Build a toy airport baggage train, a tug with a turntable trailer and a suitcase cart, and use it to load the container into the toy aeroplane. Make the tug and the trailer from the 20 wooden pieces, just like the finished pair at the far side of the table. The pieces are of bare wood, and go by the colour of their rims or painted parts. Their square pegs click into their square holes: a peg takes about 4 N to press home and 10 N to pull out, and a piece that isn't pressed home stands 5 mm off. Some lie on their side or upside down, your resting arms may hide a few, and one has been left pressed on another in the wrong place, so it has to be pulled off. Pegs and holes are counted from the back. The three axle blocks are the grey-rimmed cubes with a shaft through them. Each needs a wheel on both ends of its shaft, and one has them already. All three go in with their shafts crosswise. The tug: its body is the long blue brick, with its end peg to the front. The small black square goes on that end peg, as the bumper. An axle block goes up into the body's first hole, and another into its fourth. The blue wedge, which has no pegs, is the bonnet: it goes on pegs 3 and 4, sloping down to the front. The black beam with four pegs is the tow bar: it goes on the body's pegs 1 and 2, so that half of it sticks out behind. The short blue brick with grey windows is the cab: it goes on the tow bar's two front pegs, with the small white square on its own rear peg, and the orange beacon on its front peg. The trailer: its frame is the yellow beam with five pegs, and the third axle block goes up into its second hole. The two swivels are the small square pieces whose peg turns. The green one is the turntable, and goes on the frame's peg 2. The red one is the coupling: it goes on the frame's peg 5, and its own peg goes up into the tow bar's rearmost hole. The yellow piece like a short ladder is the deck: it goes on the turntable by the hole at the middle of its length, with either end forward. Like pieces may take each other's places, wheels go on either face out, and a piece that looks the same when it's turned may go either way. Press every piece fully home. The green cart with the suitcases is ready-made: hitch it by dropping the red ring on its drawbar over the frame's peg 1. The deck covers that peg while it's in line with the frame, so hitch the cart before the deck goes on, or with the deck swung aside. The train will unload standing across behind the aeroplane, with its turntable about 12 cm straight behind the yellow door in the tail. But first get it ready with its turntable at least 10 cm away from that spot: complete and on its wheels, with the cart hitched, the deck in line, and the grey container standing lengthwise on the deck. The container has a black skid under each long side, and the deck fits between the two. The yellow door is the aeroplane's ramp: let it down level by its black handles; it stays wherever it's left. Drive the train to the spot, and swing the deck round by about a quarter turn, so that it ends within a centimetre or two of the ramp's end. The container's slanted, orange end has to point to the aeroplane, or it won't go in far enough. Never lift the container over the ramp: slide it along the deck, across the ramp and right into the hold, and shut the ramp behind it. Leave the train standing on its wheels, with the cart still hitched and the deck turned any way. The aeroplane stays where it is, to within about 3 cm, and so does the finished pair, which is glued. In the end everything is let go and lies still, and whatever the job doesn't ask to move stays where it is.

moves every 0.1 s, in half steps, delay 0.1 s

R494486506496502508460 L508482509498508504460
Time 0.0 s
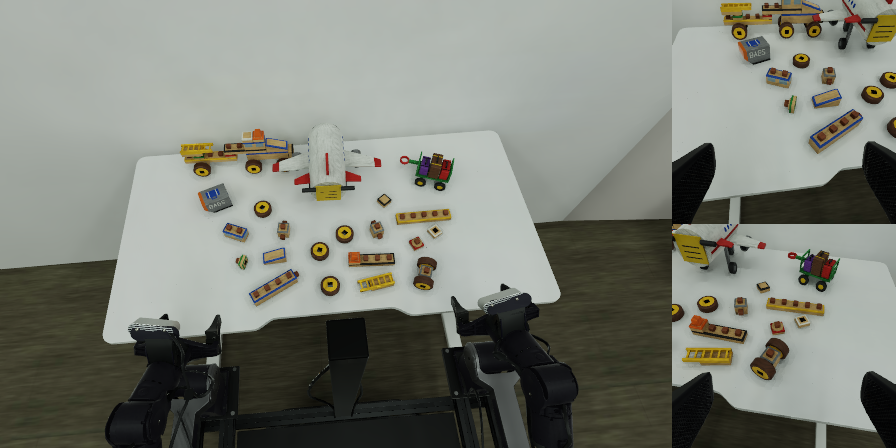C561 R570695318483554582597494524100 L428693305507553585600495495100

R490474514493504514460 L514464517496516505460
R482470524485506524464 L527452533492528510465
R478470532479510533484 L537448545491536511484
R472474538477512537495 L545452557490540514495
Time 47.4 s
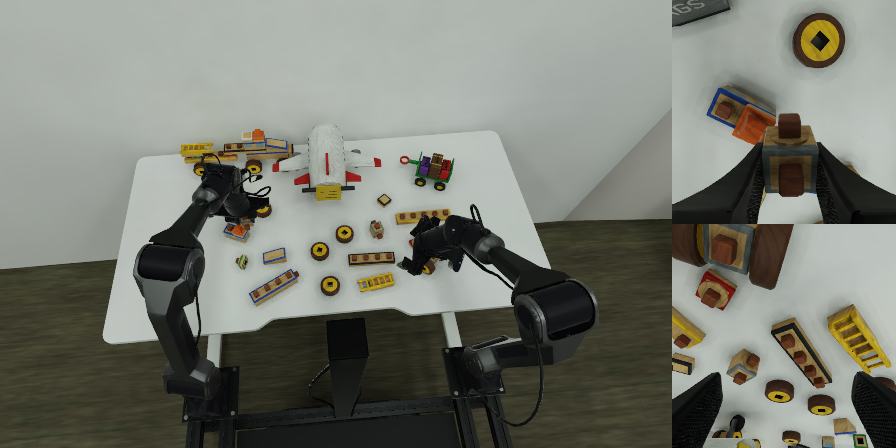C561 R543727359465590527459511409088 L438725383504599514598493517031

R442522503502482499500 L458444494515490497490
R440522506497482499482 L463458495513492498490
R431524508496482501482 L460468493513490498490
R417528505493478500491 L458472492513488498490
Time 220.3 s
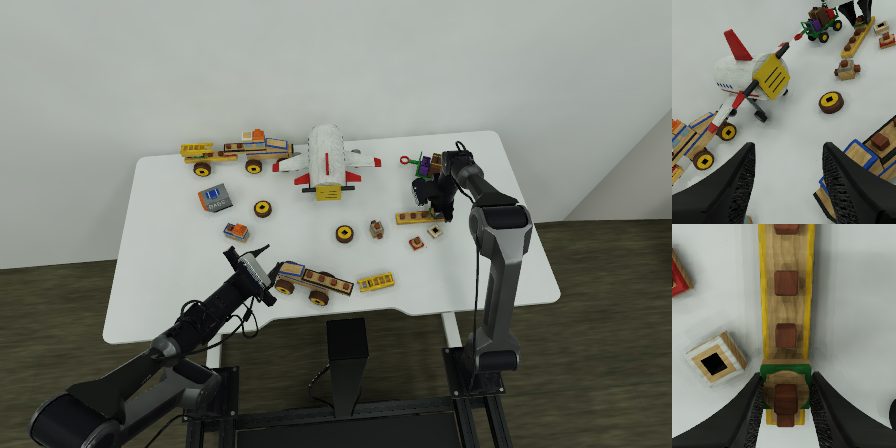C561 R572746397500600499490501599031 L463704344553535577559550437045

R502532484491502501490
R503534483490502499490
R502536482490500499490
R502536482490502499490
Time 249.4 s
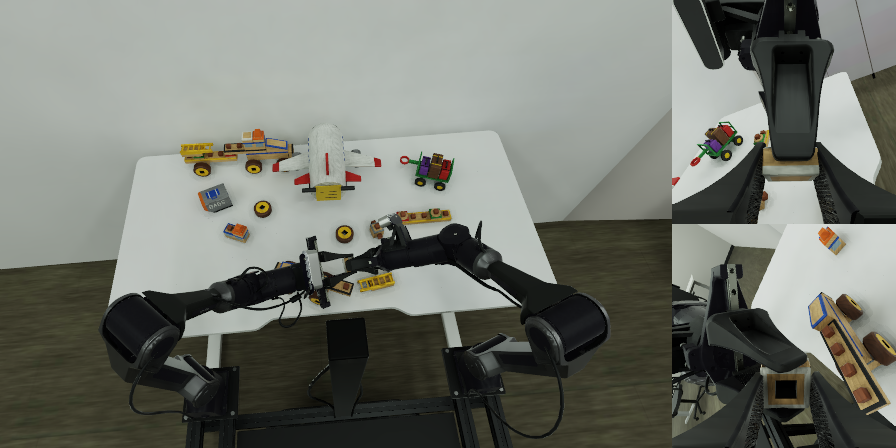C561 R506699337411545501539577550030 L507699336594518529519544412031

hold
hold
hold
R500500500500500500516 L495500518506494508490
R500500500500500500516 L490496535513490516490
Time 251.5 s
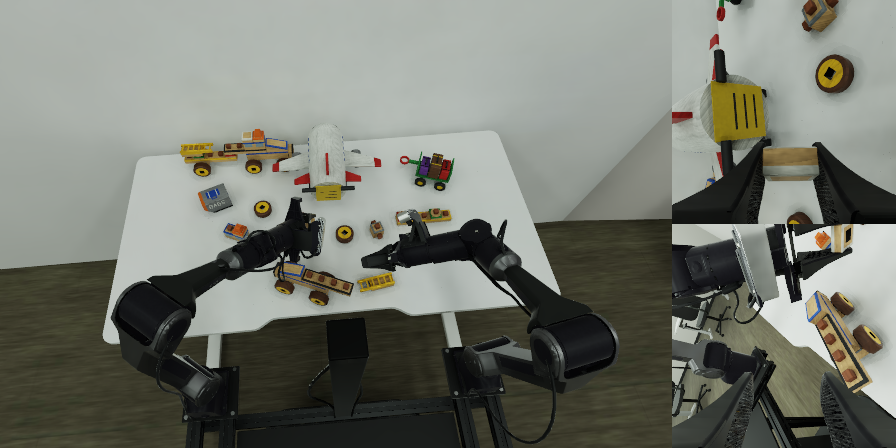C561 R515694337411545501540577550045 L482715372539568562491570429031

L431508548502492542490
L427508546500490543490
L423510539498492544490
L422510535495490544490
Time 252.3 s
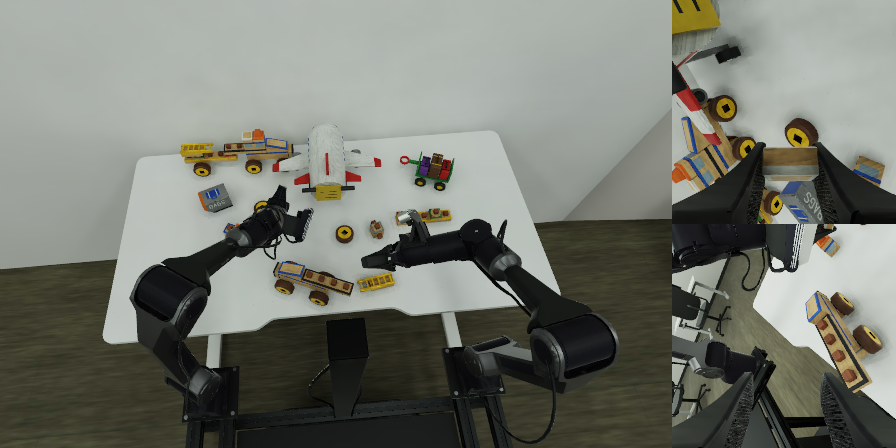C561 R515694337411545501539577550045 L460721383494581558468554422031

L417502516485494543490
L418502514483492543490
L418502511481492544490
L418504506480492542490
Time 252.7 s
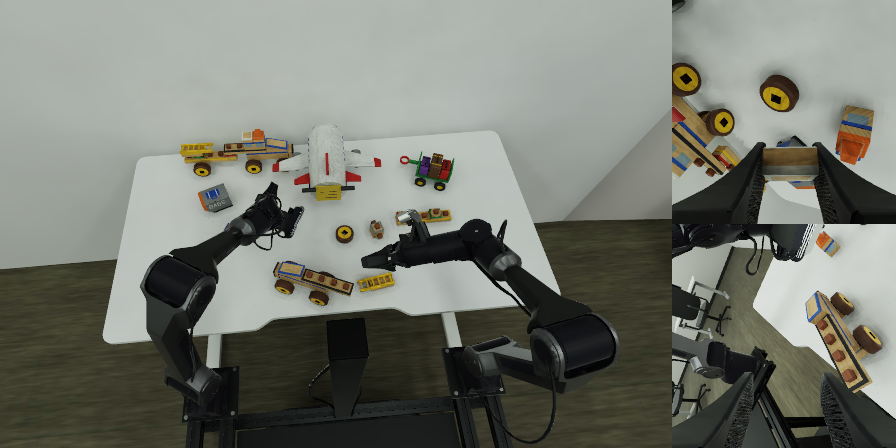C561 R515694337411545501539577550045 L447723385470583547461534414031

L418506504478492539490
L419510501476492540490
L422518501477490537490
L429522501479490530490
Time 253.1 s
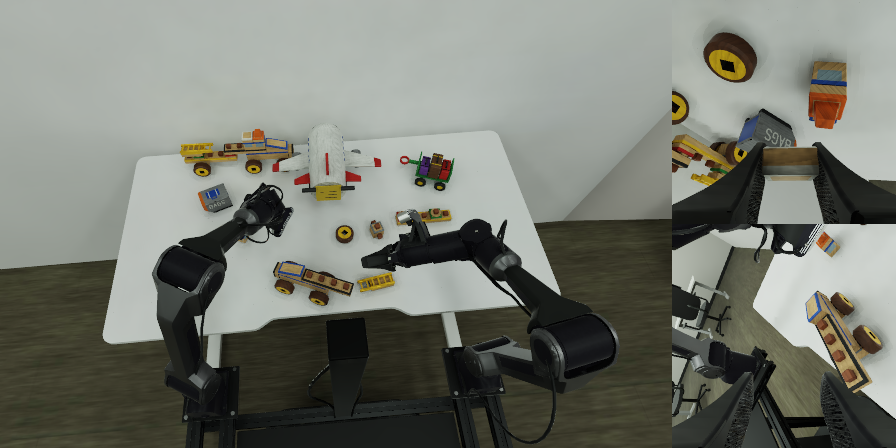C561 R515694337411545501539577550045 L437726385453581534461515409031

L439522502483492525490
L453520505491496518490
L466518506496498512490
L474516508498498508490
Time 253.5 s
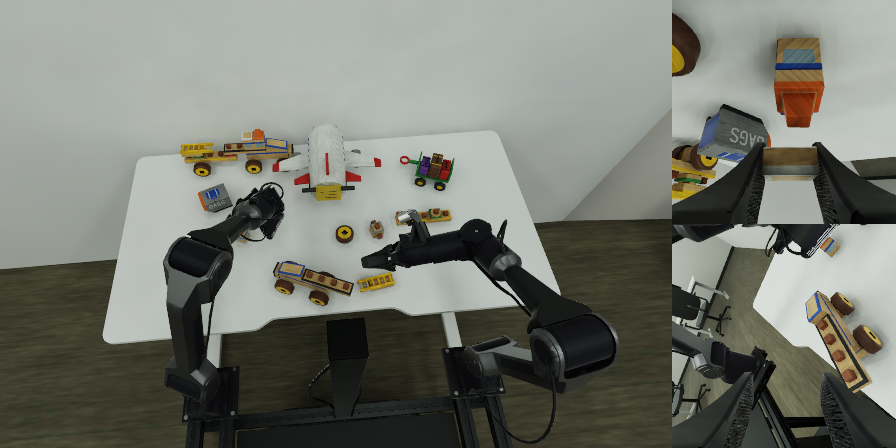C561 R515694337411545501539577550045 L429731384441578523465501406031

L478512507500500507490
L478510507
L479508509503498505490
L481510508
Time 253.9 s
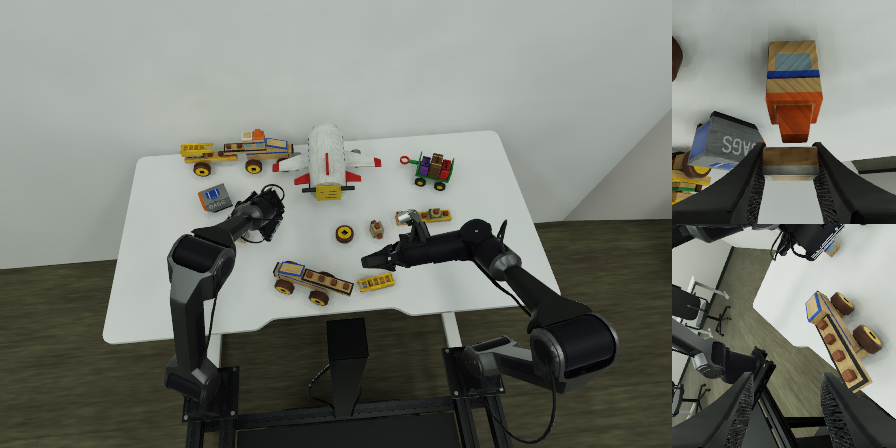C561 R515694337411545501539577550045 L427734384439577521466498406031

L481512508501500504490
L483510507
L487506506
L490498507
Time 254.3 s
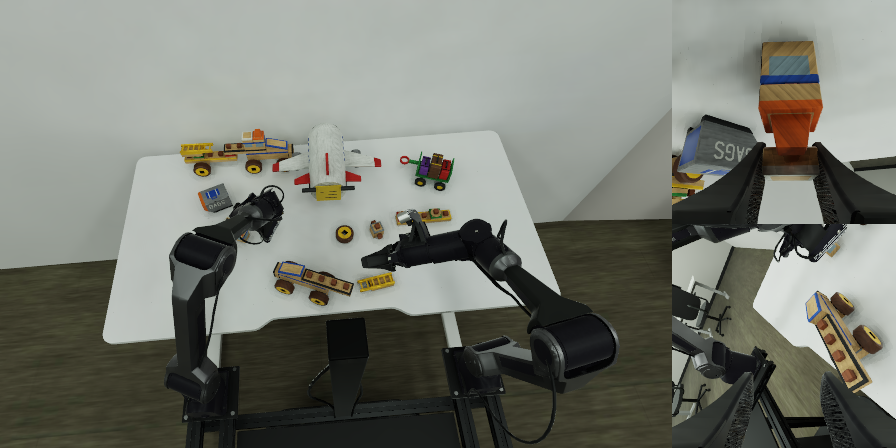C561 R515694337411545501539577550045 L426737384438576519468497405031

L491496508
L491496508
L494498506
L495498503
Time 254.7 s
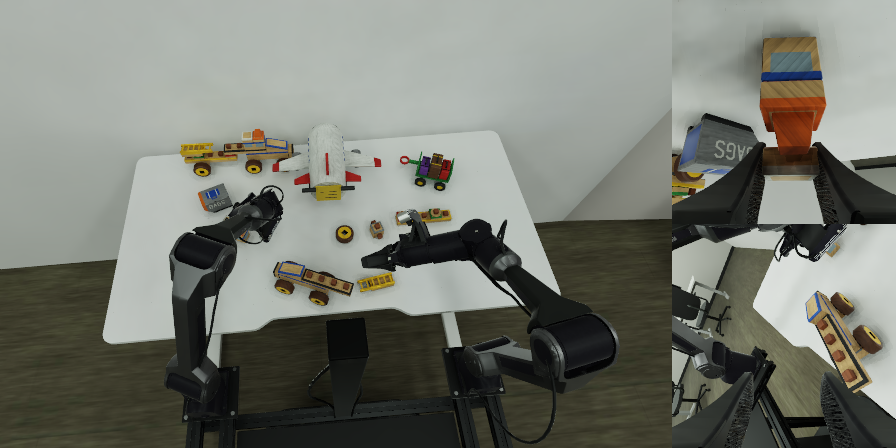C561 R515694337411545501539577550045 L425737385437575520467497406031

hold
hold
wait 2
L497502499503498505490
L493506497505496511490
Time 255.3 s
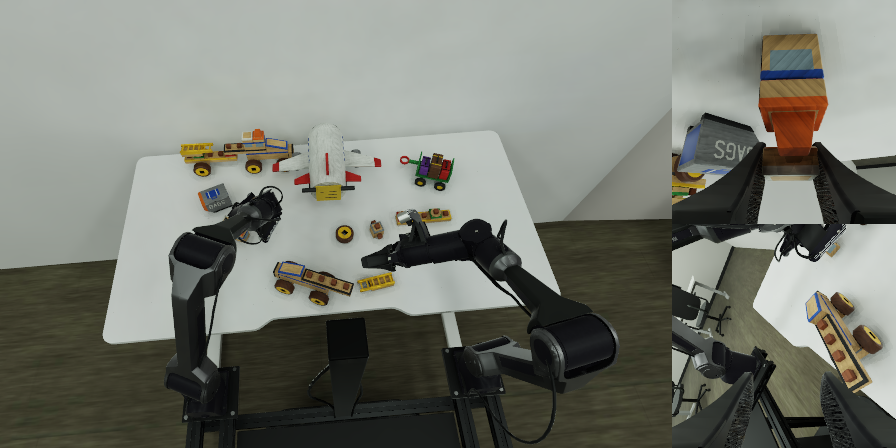C561 R515694337411545501539577550045 L425737385437575520466498406031

L491506497505496511490
L495514496501496509490
L498518494
L501516494
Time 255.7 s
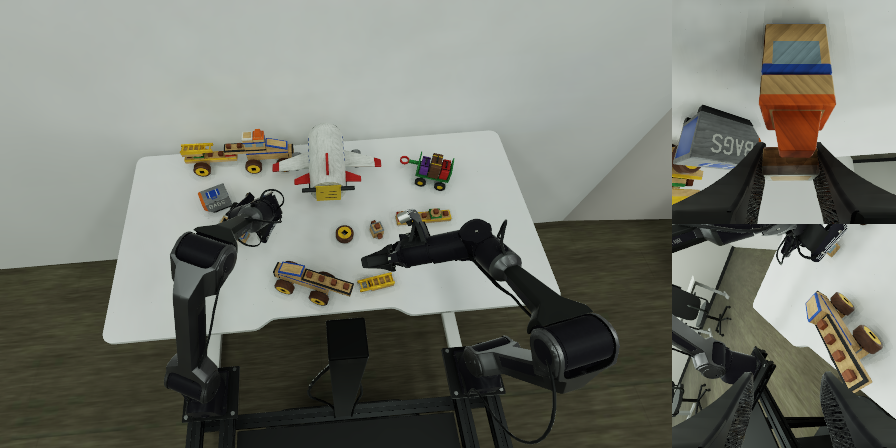C561 R515694337411545501539577550045 L423737385434572522468500405031

L501510494
L501508494
L501506494
L501506494
L501506494
L501504494
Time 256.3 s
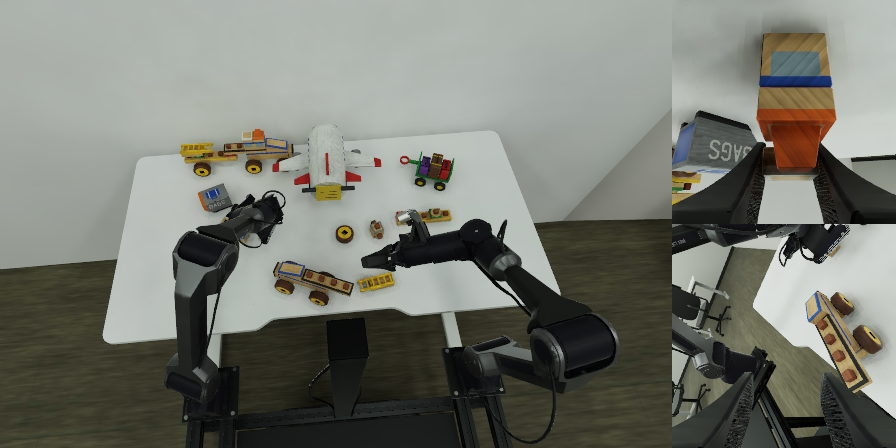C561 R515694337411545501539577550045 L423739385434572521469500405031

hold
hold
hold
hold
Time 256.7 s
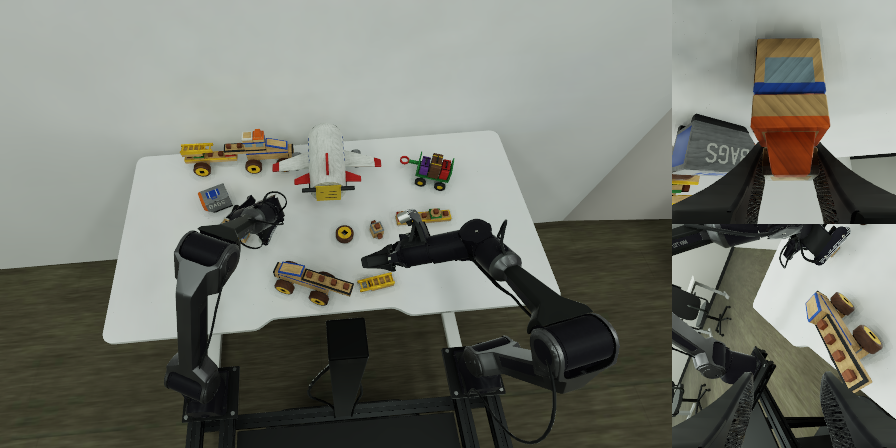C561 R515694337411545501539577550045 L423739384433571521469498405031

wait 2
L502498499
L502502499
L503506501
L500510500
L500512500
L501510502
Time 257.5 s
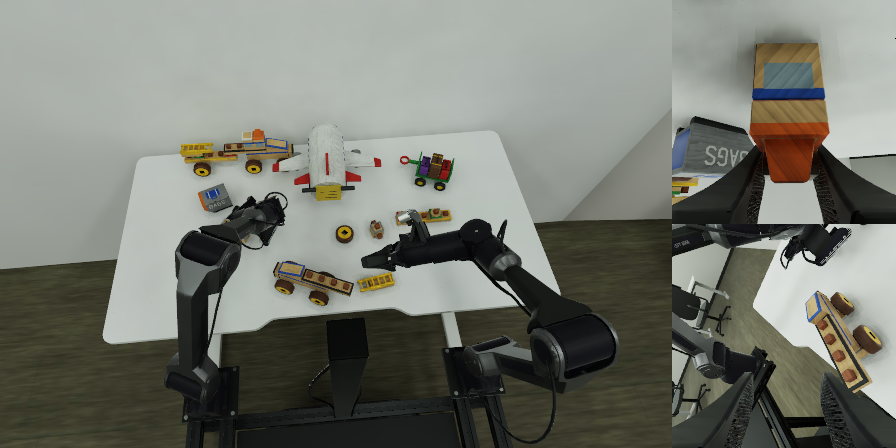C561 R515694337411545501539577550045 L423740384433571520469498405031

L501506502
L503506501
L503506501
L503506501
L503506501
L503506501
L503506501
L503506498
L505506497
L506506498
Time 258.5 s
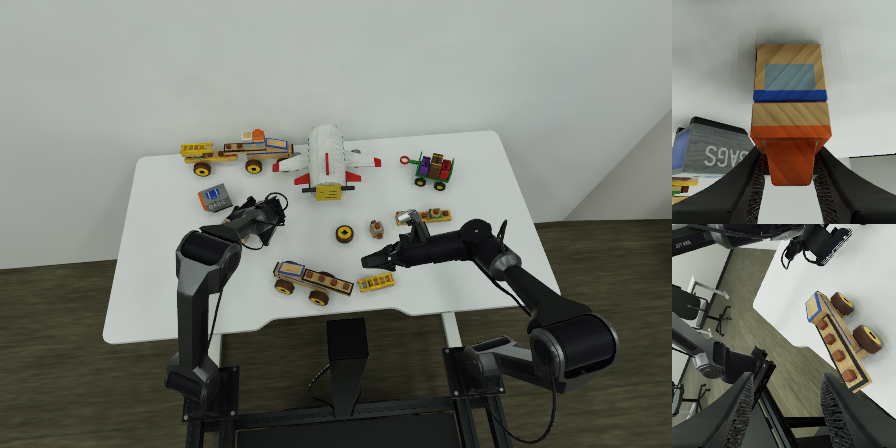C561 R515694337411545501539577550045 L423740384432571521469498405031

L508506497
L508506497
L508504497
L503504498
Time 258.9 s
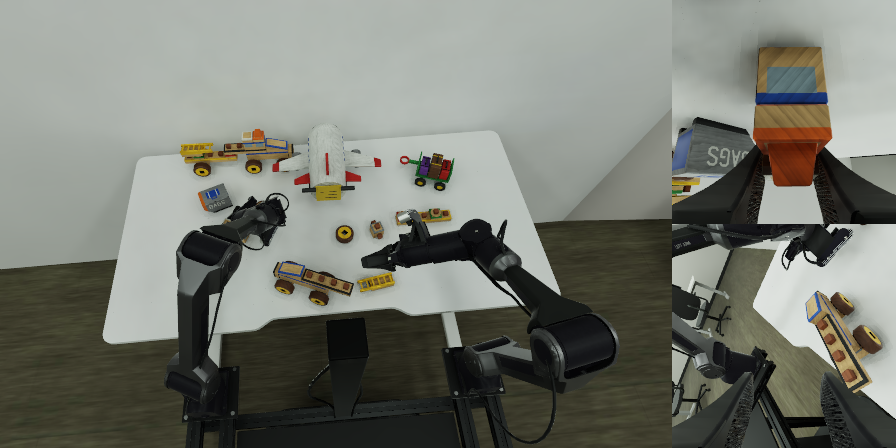C561 R515694337411545501539577550045 L424740384432570521469499405031

L497504499
L496502501
L494496499
L496496501
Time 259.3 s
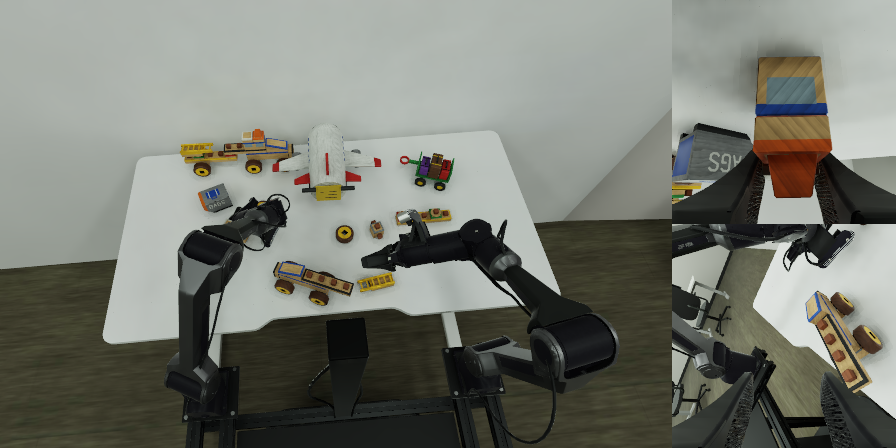C561 R515694337411545501539577550045 L424741384433571521468498405031

L497496499
L496496498
L494496499
L497496499
hold
L499506496
L500516493497498499490
L500516493
L502522492
L501528490494500499490
L501532490494500499490
L501538487492500498490
L500542486492500498490
L501546483490500499490
L501548483490500499490
L501546483490500499490
L501546483490500499490
L499546484490500499490
L501546483490500499490
L501546483490500499490
L501546483490500499490
L501546483490500499490
L501546483490500499490
L500520493496500501490
L501494502499502503490
L501498502499502503514
L501502502498502501508
L500502500498500501505
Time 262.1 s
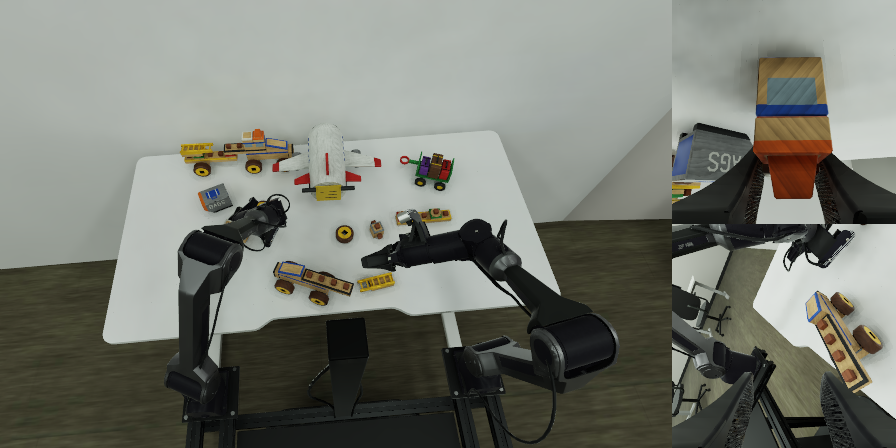C561 R515694337411545501539577550045 L424741384433571521469499405036

hold
hold
hold
hold
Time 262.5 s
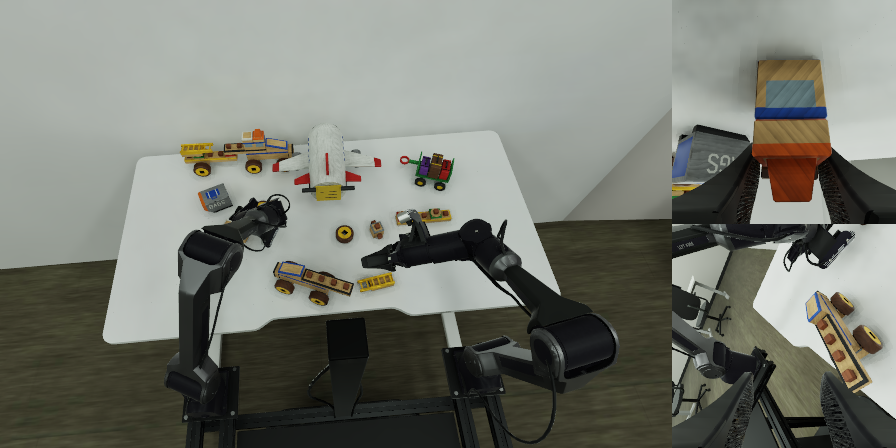C561 R515694337411545501539577550045 L424742384433571521469498405038

L498494501
L498488501
L500482500
L500478500
